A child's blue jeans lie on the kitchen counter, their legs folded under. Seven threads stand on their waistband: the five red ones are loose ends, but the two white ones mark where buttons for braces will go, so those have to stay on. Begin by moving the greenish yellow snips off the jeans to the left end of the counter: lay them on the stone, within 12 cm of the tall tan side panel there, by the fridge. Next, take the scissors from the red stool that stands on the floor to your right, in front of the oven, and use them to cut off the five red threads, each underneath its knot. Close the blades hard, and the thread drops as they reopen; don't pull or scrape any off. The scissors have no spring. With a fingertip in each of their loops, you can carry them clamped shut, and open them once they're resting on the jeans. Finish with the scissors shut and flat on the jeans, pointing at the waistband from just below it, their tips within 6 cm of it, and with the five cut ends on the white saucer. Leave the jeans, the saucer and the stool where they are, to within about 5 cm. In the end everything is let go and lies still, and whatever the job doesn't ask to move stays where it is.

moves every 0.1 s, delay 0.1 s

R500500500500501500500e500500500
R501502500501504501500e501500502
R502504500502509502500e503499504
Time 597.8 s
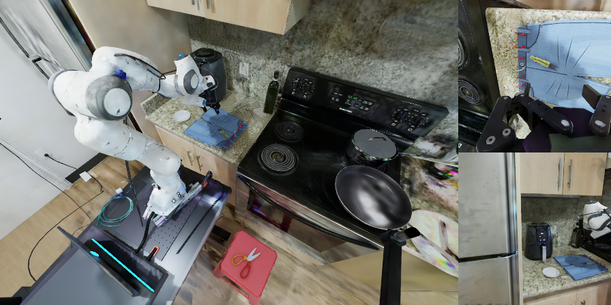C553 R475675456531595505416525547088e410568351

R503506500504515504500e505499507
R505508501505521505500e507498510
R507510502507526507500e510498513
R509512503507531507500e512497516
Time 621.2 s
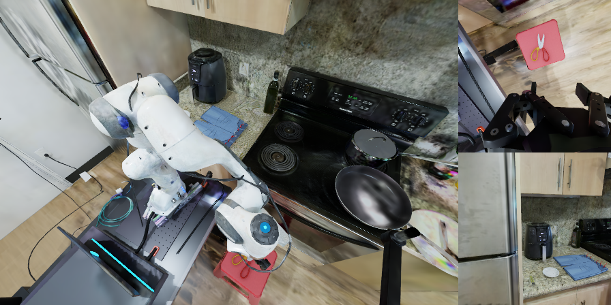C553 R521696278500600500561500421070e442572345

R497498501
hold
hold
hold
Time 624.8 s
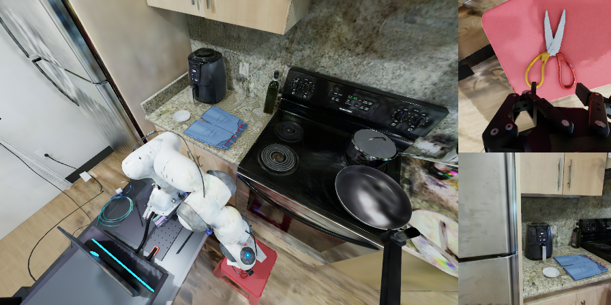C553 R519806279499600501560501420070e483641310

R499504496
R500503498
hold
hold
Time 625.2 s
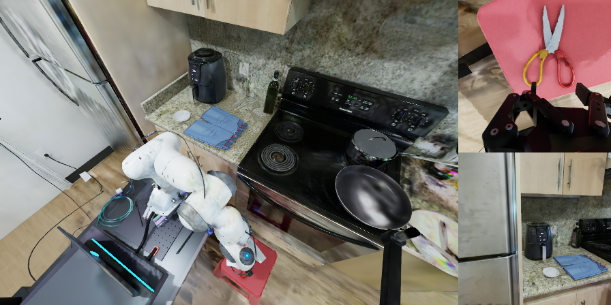C553 R518807278499600500560500420070e483642310

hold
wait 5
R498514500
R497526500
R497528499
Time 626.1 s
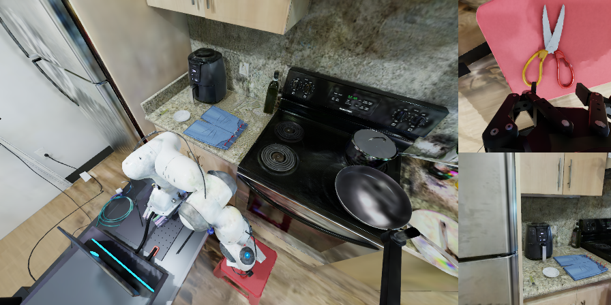C553 R518808278499600499560500420070e483644310

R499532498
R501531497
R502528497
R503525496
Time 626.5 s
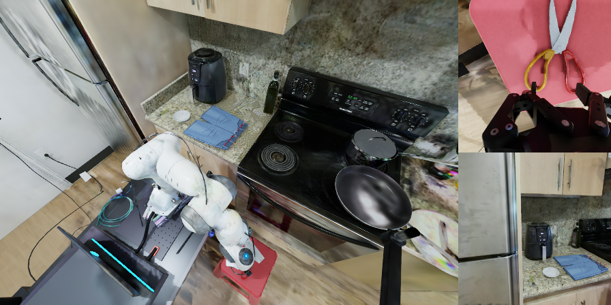C553 R517816278498600500560501420070e483650310

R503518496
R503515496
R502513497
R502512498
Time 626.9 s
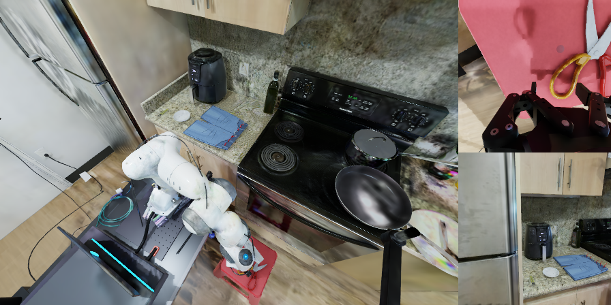C553 R517822278499600499561500420070e483656310

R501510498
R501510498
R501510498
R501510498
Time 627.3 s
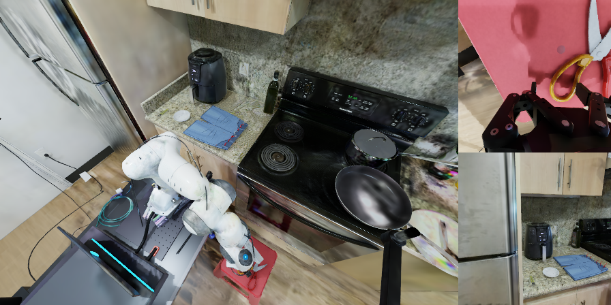C553 R517824278499600499561500420070e483659310

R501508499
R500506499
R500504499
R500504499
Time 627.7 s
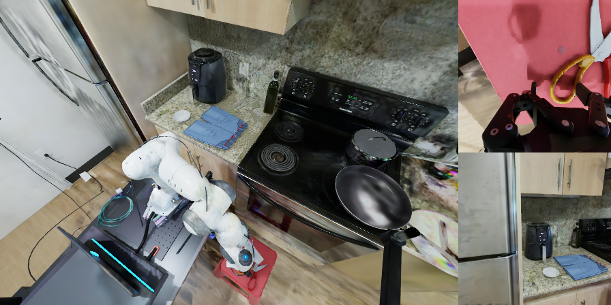C553 R518825277499600499561500420070e483660311

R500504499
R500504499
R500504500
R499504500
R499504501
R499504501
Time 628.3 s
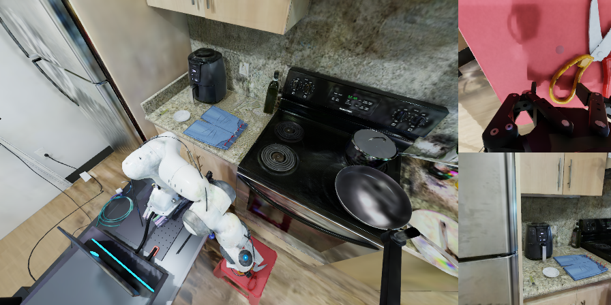C553 R518825277499600499561499420070e483660310

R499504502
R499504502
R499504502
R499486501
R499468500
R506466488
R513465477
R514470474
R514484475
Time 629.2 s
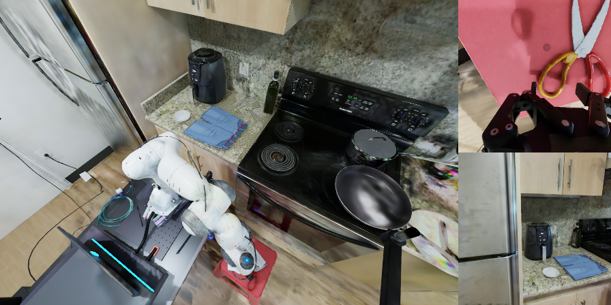C553 R521821271501600498560498420070e482658309

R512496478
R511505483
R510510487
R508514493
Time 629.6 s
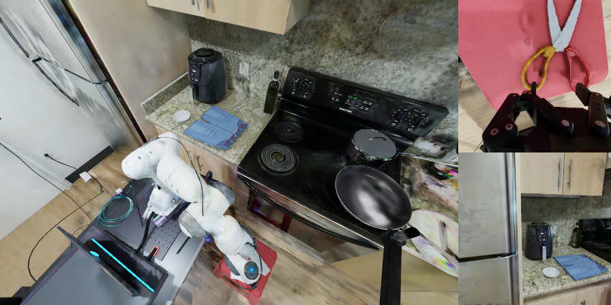C553 R524819264500600498560499420070e481658308

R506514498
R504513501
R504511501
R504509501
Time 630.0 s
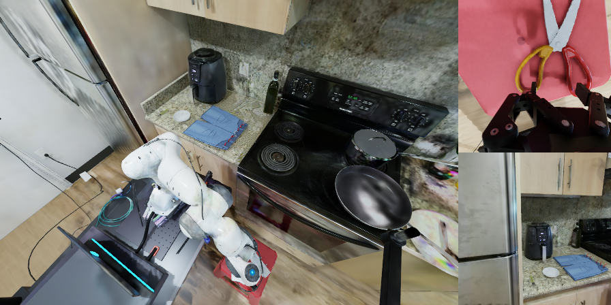C553 R525823263500600498560499420070e480664308

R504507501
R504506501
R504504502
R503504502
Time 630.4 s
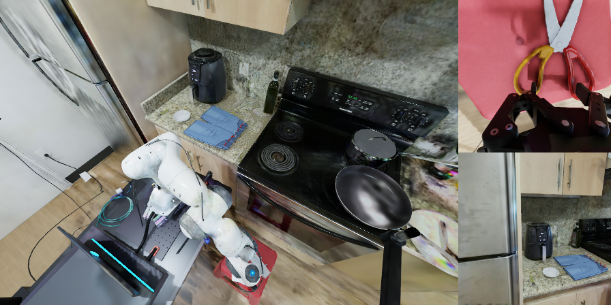C553 R525825262500600499560499420070e479666308

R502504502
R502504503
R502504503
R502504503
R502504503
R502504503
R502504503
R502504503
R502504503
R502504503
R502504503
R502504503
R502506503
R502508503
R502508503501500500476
